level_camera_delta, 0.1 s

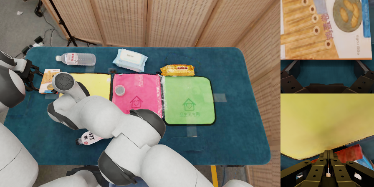R -450 826 383, -48 81 34, -57 0 -82, 1. L -577 836 401, 31 95 -1, -3 0 -100, 85. Camera 850, 0 93 37, 100 0 0

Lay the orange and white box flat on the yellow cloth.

R493494501499500500499 L513497497500499501500
